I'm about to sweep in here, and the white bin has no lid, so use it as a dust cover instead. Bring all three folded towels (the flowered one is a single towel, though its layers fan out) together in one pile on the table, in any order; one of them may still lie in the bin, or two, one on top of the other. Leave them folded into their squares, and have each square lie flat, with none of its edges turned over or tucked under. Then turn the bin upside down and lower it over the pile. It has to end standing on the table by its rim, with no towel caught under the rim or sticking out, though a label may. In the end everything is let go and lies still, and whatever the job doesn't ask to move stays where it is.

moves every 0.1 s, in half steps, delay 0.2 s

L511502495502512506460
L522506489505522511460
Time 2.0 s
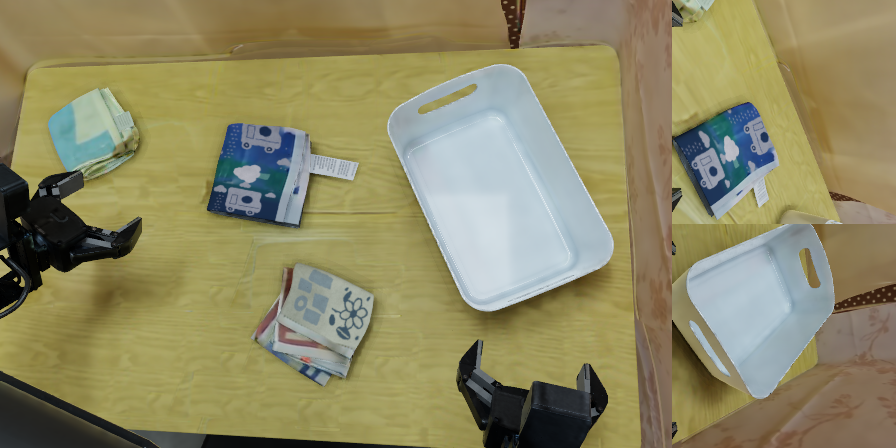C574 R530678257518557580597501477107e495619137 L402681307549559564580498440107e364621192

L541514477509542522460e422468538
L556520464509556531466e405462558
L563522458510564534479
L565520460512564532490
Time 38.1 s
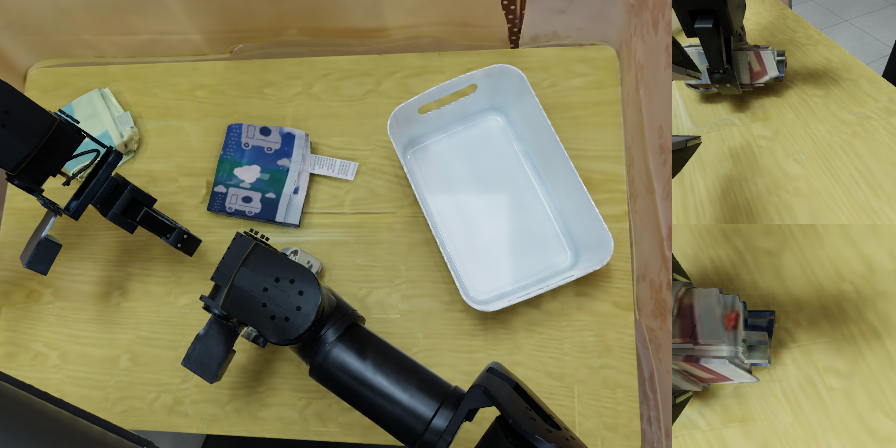C574 R449715275500600500414500552072e514640222 L420694292553576464437565542043e344608272

hold
hold
R502502499498500501507
hold
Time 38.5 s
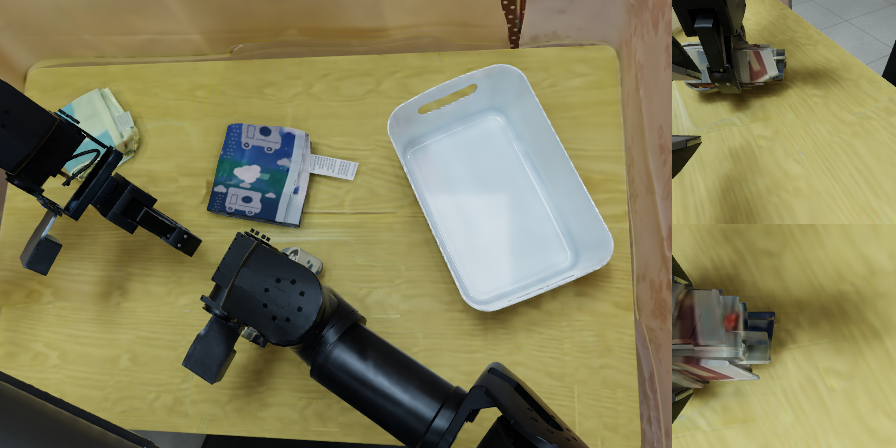C574 R449715275500600501414500552070e514640222 L420694292553576464437565542043e344608272

R501500502
R501498502500500500507
R501496502
R501494502
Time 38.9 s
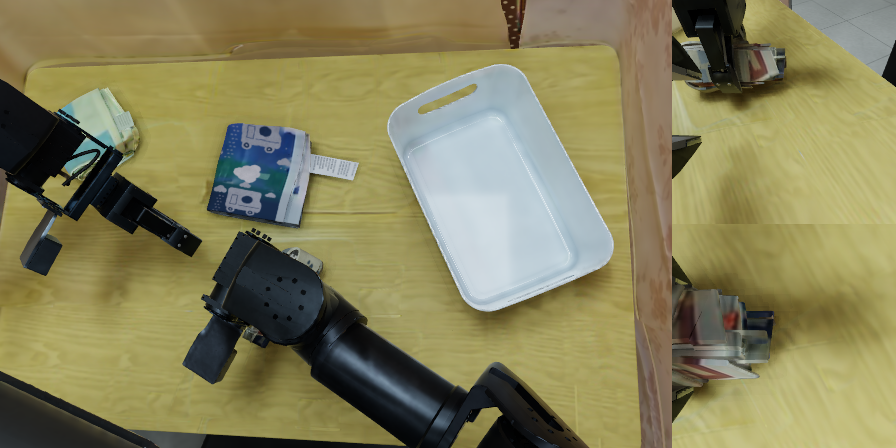C574 R450715274500600500414500552068e514640222 L420694292553576464437565542043e344608272

R501494502500500500507
R500494500e512494511
R500494500e512492513
R501496504502498499507
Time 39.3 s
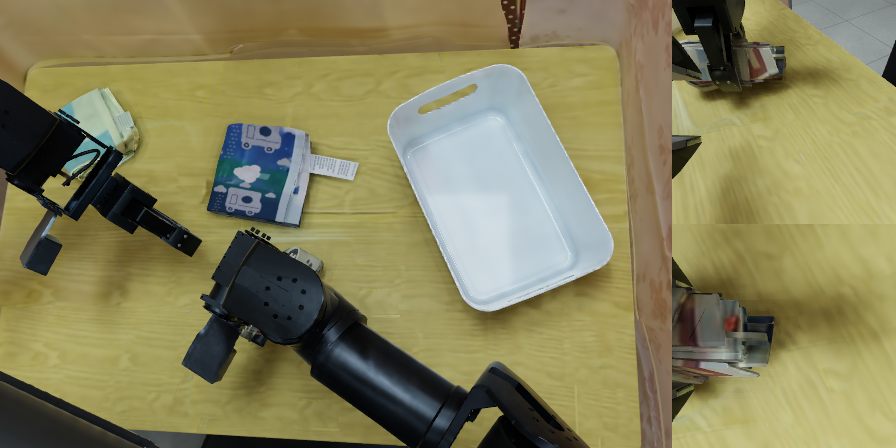C574 R450714274500600499415500552065e515640223 L420694292553576464437565542043e344608272

hold
hold
R498500499501500502507
hold
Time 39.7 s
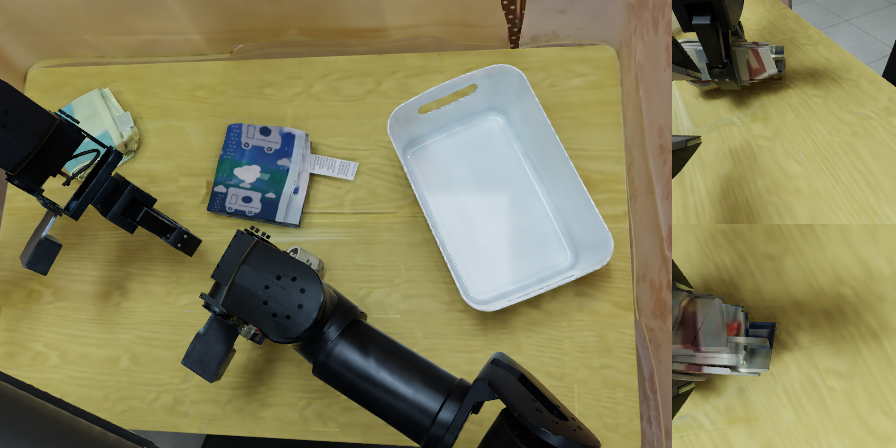C574 R450714275500600500414500552062e516639224 L420694292553576464437565542043e344608272

hold
R499500498500500500507
hold
hold
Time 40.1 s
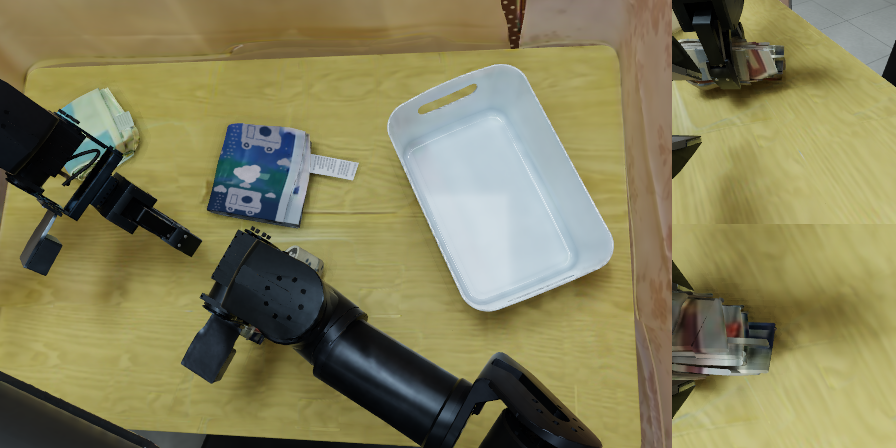C574 R450713275500600500414500552060e516639224 L420694292553576464437565542043e344608272

R500502500500500500507
hold
hold
R500500500500500500507
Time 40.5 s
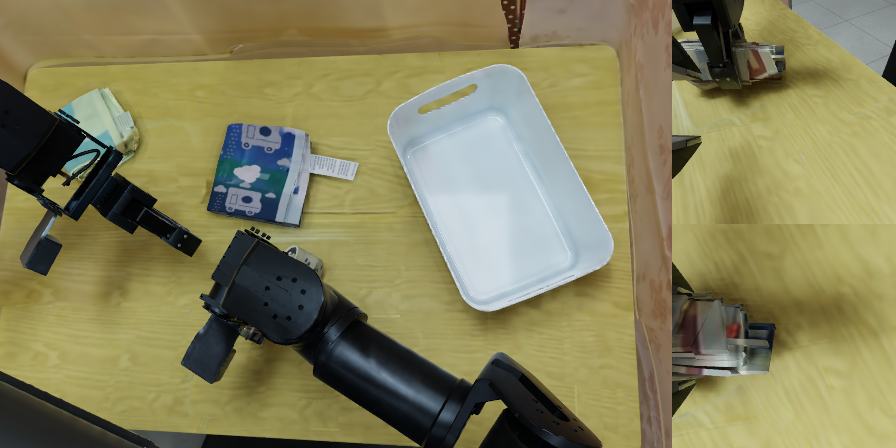C574 R450713275500600500414500552057e516639224 L420694292553576464437565542043e344608272

hold
hold
R500500500500500500507
hold
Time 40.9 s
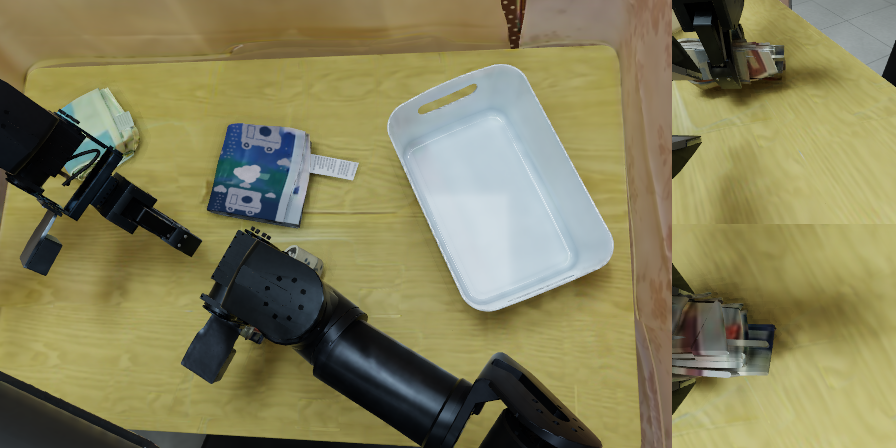C574 R450713275500600500414500552055e516639224 L420694292553576464437565542043e344608272

hold
R500500500500500500507
hold
hold
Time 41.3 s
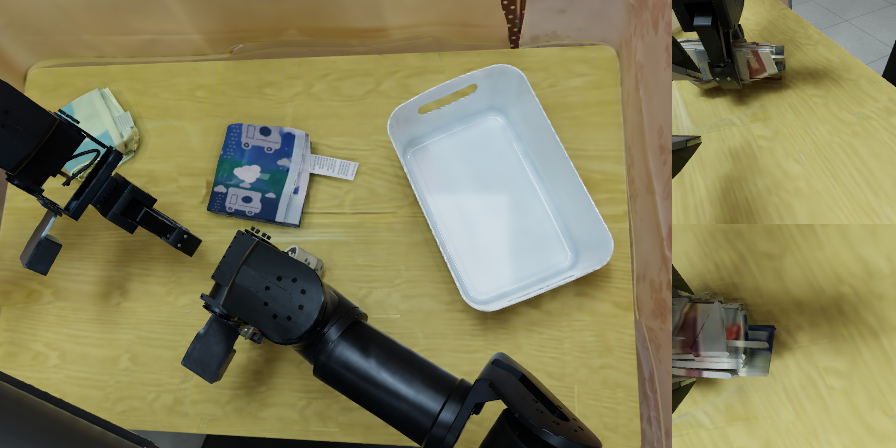C574 R450713275500600500414500552053e516639224 L420694292553576464437565542043e344608272

hold
R500500500500500500507
R502500499503500503500
R501500498504500507500
R507498496509500516500
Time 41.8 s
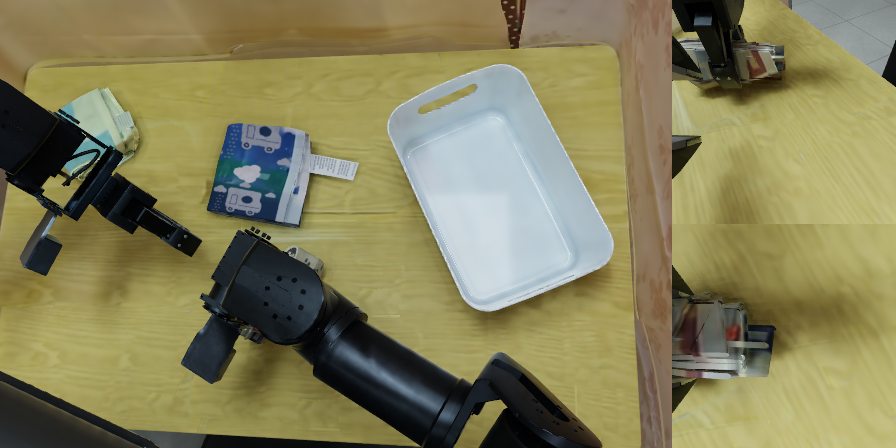C574 R449713275499600501414499552052e517639223 L420694292553576464437565542043e344608272

R509498495513500523500
R515498493516500525500
R512496492516500525507
R514496492513500523500
